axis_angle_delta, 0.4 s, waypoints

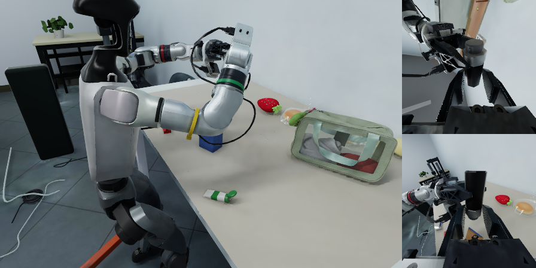R 369 8 311, 44 88 -19, 85 -47 -23, 30. L 380 16 338, 36 -91 19, 90 30 -31, 30. Camera -60 -638 483, 38 77 -50, 90 -45 0

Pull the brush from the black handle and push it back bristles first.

right position: 0.1 0.0 0.2; rotation: 0.74 -0.61 -0.26 0.6; gripper: 0.0
left position: 0.0 0.0 0.2; rotation: -0.75 -0.58 0.32 0.4; gripper: 0.0
